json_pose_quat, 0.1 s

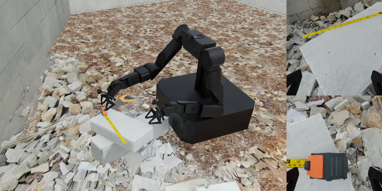R 676 -42 279, 59 20 -79, 14 -98 -15, 99. L 441 238 309, 94 2 -35, -10 -95 -31, 99. Camera 891 1434 1375, -27 -78 -56, -95 33 0
{"right": {"position": [0.676, -0.042, 0.279], "rotation": [0.092, -0.944, -0.043, -0.314], "gripper": 0.099}, "left": {"position": [0.441, 0.238, 0.309], "rotation": [0.101, -0.812, 0.130, -0.560], "gripper": 0.099}}

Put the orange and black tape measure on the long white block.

{"right": {"position": [0.680, -0.032, 0.268], "rotation": [0.090, -0.945, -0.051, -0.310]}}
